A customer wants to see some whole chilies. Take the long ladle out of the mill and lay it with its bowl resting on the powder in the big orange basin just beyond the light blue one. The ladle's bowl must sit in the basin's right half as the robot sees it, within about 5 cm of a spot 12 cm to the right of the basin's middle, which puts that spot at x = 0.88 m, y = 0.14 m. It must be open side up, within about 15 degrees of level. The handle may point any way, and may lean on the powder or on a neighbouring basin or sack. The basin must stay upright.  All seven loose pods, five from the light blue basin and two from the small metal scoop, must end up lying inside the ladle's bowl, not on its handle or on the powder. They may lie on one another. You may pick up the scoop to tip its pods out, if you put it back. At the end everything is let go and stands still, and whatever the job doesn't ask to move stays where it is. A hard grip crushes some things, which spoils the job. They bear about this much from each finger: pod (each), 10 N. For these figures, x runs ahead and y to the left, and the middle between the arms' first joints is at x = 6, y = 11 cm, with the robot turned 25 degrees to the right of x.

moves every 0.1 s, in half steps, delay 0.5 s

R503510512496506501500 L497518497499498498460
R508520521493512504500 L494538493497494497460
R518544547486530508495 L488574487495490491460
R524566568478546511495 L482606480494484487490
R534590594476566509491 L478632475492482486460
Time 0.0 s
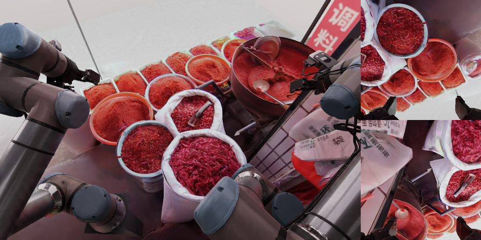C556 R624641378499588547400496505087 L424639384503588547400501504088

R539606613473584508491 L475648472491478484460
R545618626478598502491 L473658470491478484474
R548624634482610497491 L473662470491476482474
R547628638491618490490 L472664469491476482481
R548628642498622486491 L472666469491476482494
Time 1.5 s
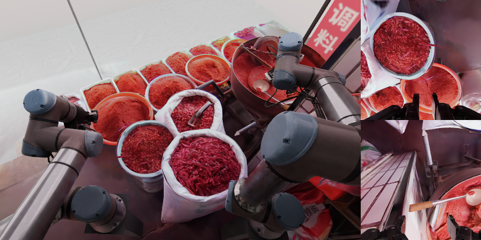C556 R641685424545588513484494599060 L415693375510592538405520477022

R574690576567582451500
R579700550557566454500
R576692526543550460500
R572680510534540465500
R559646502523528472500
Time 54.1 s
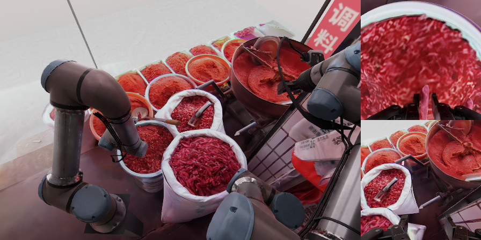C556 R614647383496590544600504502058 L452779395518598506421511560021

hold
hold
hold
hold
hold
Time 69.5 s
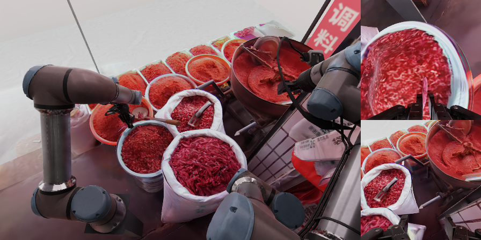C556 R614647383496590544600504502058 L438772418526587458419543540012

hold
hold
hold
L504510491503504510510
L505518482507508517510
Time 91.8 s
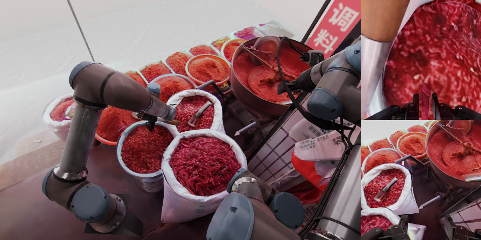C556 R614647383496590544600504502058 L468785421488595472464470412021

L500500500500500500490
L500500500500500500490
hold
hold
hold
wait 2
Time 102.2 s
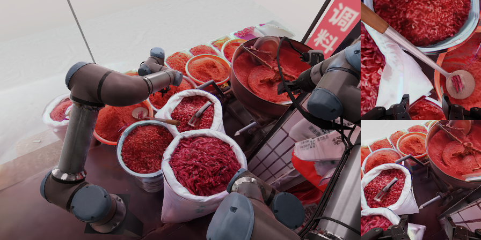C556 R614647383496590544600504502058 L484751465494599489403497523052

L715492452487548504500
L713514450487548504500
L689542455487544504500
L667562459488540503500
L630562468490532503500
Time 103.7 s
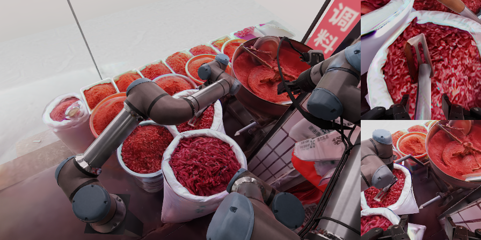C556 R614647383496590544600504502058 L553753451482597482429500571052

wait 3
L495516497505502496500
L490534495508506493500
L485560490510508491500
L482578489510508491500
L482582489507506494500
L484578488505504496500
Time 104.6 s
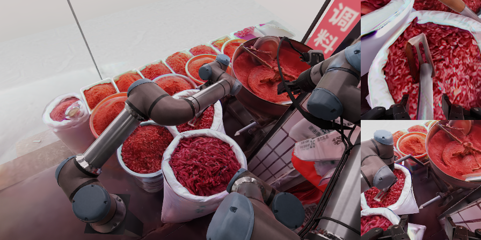C556 R614647383496590544600504502058 L554754451481596481430500571052

L490554493
L494534495
L495520497500500500460
L498512499500500500460
L498506499500500500460
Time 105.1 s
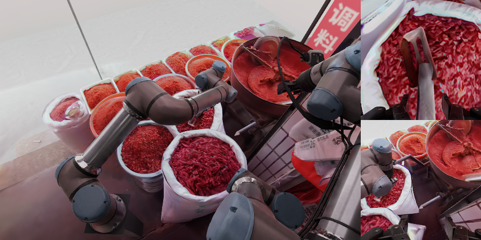C556 R614647383496590544600504502058 L551764449484598486432500573052

hold
L498502501500500500460
L500500500500500500470
L498500501500500500470
L498498501500500500470
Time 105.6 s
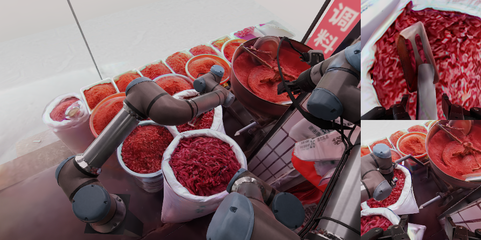C556 R614647383496590544600504502058 L551768448485598486432500574047

hold
hold
hold
hold
L498488501
L498478501
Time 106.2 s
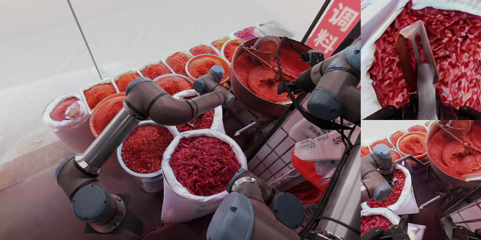C556 R614647383496590544600504502058 L551769448485598487433500574031

L498458501
L500438500
L501424502
L502418501
L503426503
L503436503
L503454503
L503468503
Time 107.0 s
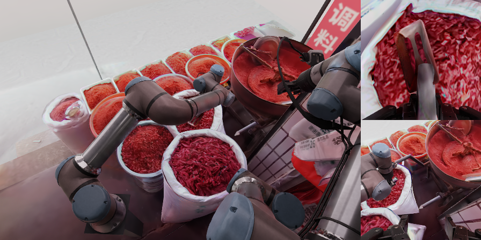C556 R614647383496590544600504502058 L550765448485598486433500574031

L503478503
L501482504
L501486504
L501492502
hold
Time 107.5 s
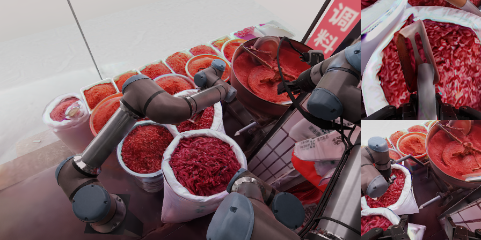C556 R614647383496590544600504502058 L550757448485598486433500574031

hold
hold
hold
hold
hold
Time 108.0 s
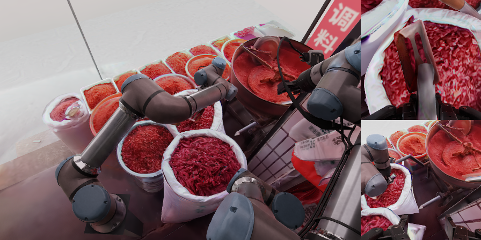C556 R614647383496590544600504502058 L551755448485598487433500574031

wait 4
L491494505
L480486510499502498490
L461470522501506496490
L442454531500510494490
L418436547501512489490
L397430559503516489490
L373432572502518487490
L357438581504520484490
L344452587503520482490
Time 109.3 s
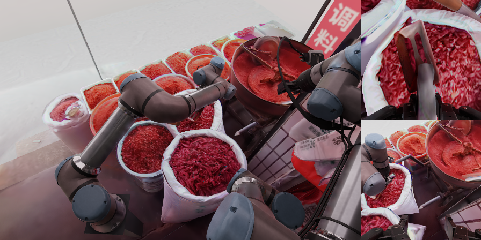C556 R614647383496590544600504502058 L547753450486598487433500575031

L335466592503520482490
L331478593503520482490
L329488594503522482490
L329504594503522482490
L329516594503522482490
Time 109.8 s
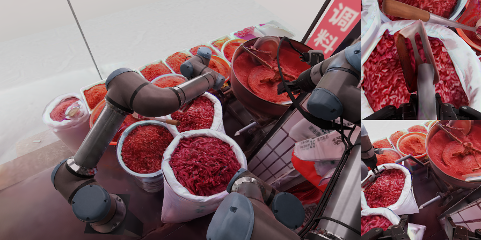C556 R614647383496590544600504502058 L530745460491599489440504580031

L337542591503522482490
L342568588503522482490
L353592582503522482490
L362610578503522482490
L371626571505522482490
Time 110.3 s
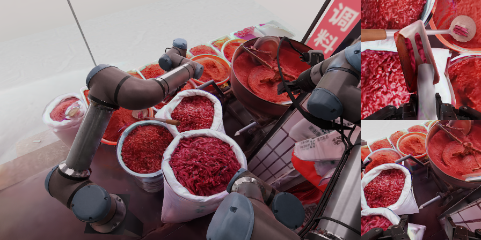C556 R614647383496590544600504502058 L504743474499600491450508586031

L377634565505520482490
L390644551506518484490
L402648537508514483490
L420646517508510483490
L436642502510508485490
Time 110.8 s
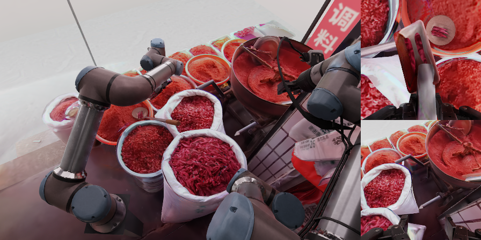C556 R614647383496590544600504502058 L481755487507599491461511591031

L449630490508504485490
L460620483509502487490
L470596484507502490490
L479576485506502492490
L481544485512500484490
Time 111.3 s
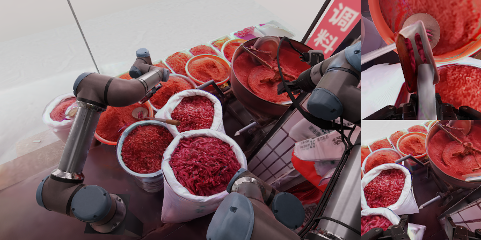C556 R614647383496590544600504502058 L466777493515599494469510594031

L481518485517500478490
L475492480526500467490
L470472477532500459490
L469456478535500454490
L466452475536502452490
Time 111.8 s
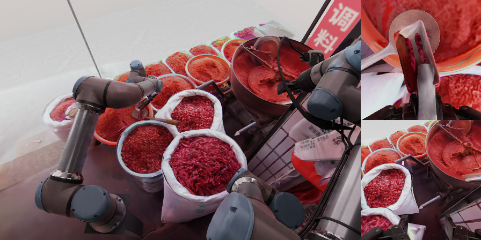C556 R614647383496590544600504502058 L461792491521598498471508595031

L466454475533502455490
L466454477532502459490
L471456479527500465490
L474458483523500470490
L479452485520500475490
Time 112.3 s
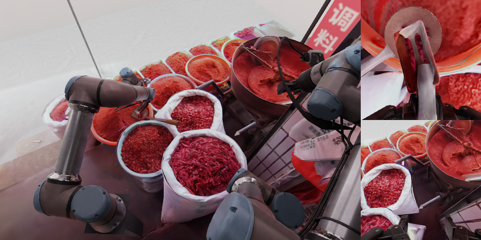C556 R614647383496590544600504502058 L457791487539591511471500596031

L482444487519500478490
L487432491514500483490
L492422494513500486490
L501414502506500492490
L509406510503500497490
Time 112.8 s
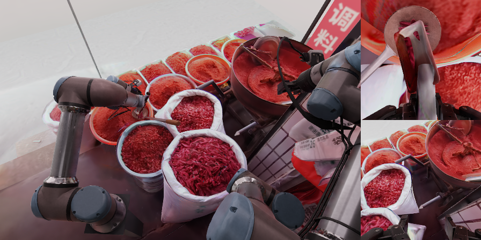C556 R614647383496590544600504502058 L452786484555580524470493595031

L517412514499500502490
L522420519494500508490
L523438516494502508490
L521454515494502508490
L516468512496502507490
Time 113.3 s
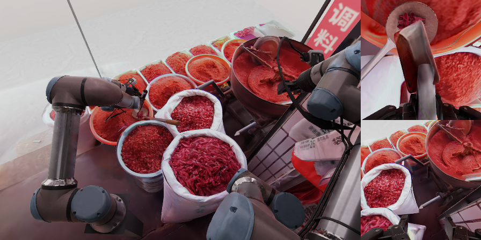C556 R614647383496590544600504502058 L451776483561574528470489595031

L511478509
L508486506
L506490505
L505492503
L505492503
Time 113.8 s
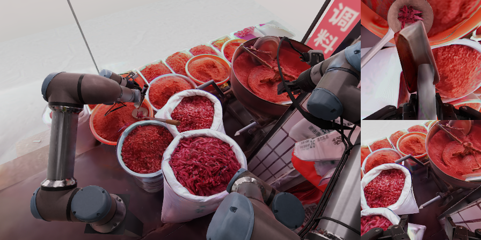C556 R614647383496590544600504502058 L453766484558577526470491595031

L503492503
L503494503
hold
hold
hold
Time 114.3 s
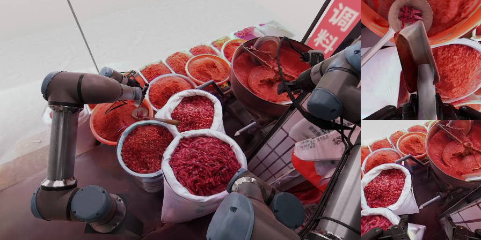C556 R614647383496590544600504502058 L454765485557578525470491595031

hold
hold
L493514496
L485524492
L471546486
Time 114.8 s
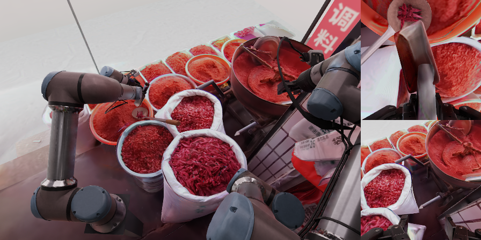C556 R614647383496590544600504502058 L454764485557578525471490595031

L456568479
L454586478
L456596479
L468598484
L480598489
L498580501
L511566509
L522548517
L528536519
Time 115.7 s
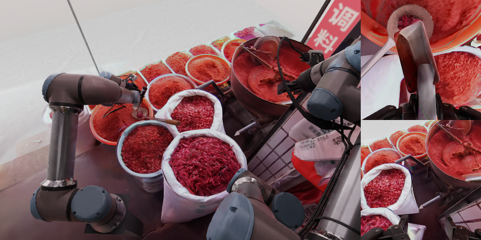C556 R614647383496590544600504502058 L448775483557578525471491595031

L533528520
L533526520
L533522522
L533522522
L534518523
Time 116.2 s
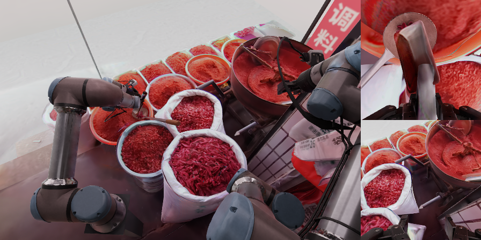C556 R614647383496590544600504502058 L449785484557578525471491595031

L536516523
L536498523
L536484523
L533452520
L530426518
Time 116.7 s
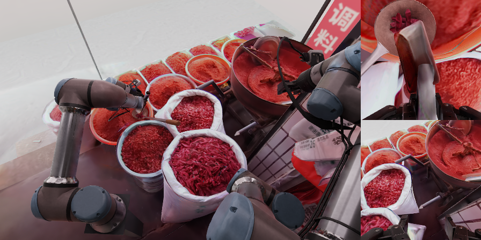C556 R614647383496590544600504502058 L454788487557578525471490595031

L528406519
L524398518
L520414513
L515428508
L510452505
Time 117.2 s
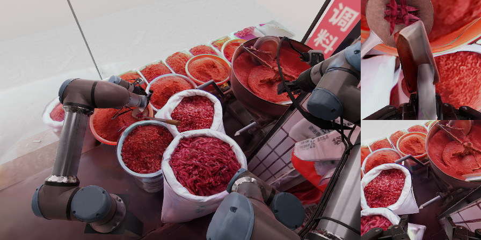C556 R614647383496590544600504502058 L459785491557578525471491595031

L507472502
L504486499
L502494499
hold
hold
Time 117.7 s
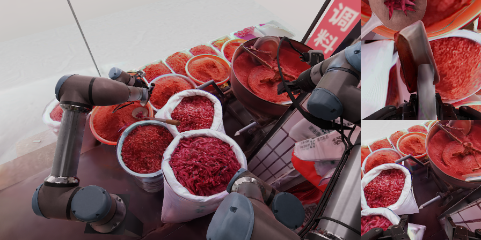C556 R614647383496590544600504502058 L463772493557578525471491595031

hold
hold
L507486494499498502490
L514470492495496506490
L530434483491492511490
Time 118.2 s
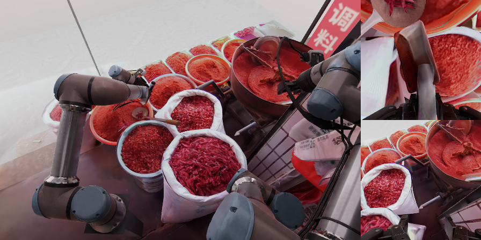C556 R614647383496590544600504502058 L463770493557578525471491595031

L543402477487488518490
L568372463483484526490
L590352451478480531490
L620364434475476536490
L645380420472474539490
L667416409473474541490
L683446401473474541490
L693470396472476539490
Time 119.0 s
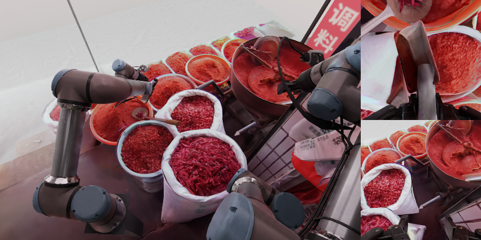C556 R614647383496590544600504502058 L470757490549584523466494594031

L696486395474476539490
L699492396474476539490
L701494395474476539490
L701506395474476539490
L698520394472476539490
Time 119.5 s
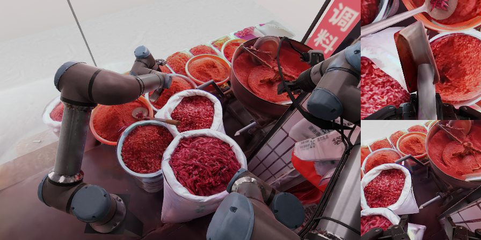C556 R614647383496590544600504502058 L494743477528595514454500589031

L685560400472476539490
L673592406473476541490
L644616422475478536490
L618630434478480533490
L581624456486486523490
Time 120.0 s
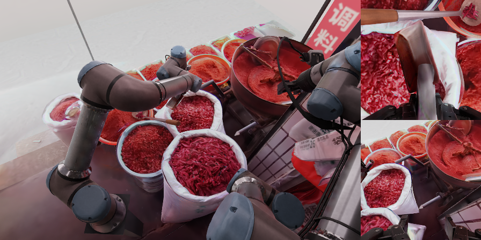C556 R614647383496590544600504502058 L524742462507600502443502582031

L550616471490492515490
L527590484494496508490
L512570492
L505546496
L504528499
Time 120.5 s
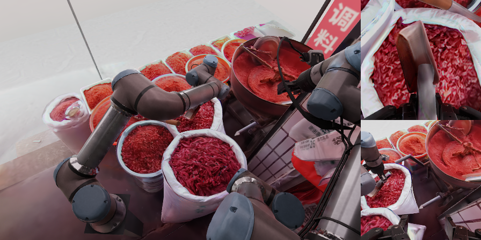C556 R614647383496590544600504502058 L547756450488599489434501575031

L502518501500500500522
L502510501500500500522
L502508501500500500522
L502506501500500500522
L502504499500500500520
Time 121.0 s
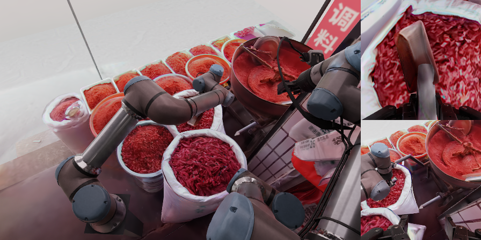C556 R614647383496590544600504502058 L550767447485598486433500574031

hold
hold
hold
hold
hold
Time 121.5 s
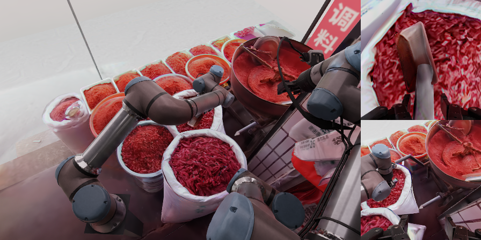C556 R614647383496590544600504502058 L550768448485598486433500574052

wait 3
L501482502
L504464505
L500424508
L498384513
L461356509
L424338505
L385332498
L358334492
L355348488
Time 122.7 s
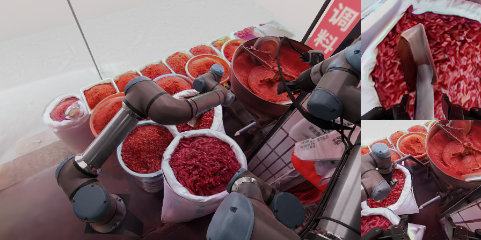C556 R614647383496590544600504502058 L550764448485598486433500574052

L359362487
L384390488
L407414490
L438444493
L462464497
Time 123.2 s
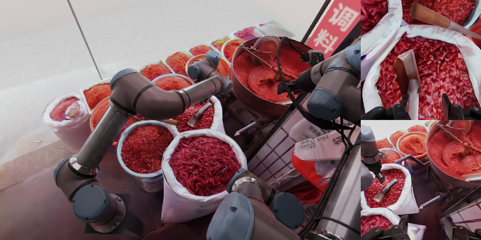C556 R614647383496590544600504502058 L537740448485598486433500574052

L479480498
L487488500
L492494500
L494496502
L496496501
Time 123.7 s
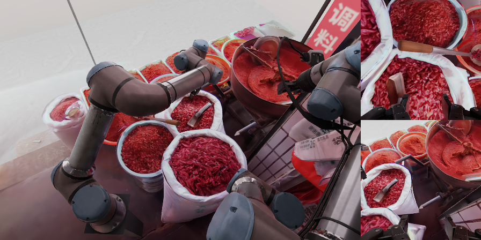C556 R614647383496590544600504502058 L522726446485598486433500574052

hold
hold
hold
hold
hold
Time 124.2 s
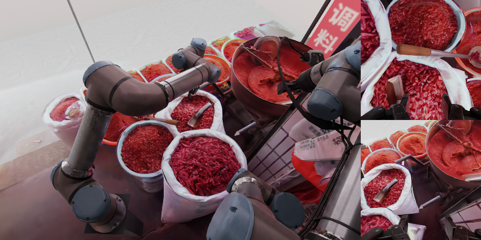C556 R614647383496590544600504502058 L521725446485598486433500574052

hold
hold
hold
hold
hold
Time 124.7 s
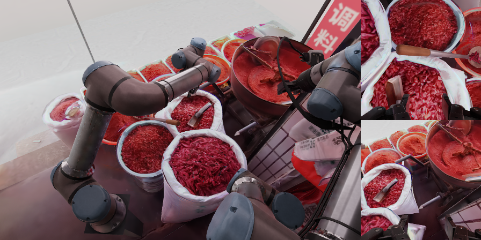C556 R614647383496590544600504502058 L521725446485598486433500574052

hold
hold
hold
hold
hold
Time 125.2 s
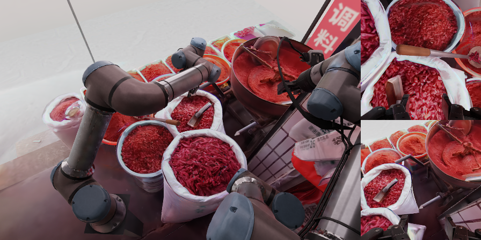C556 R614647383496590544600504502058 L521725446485598486433500574052

done
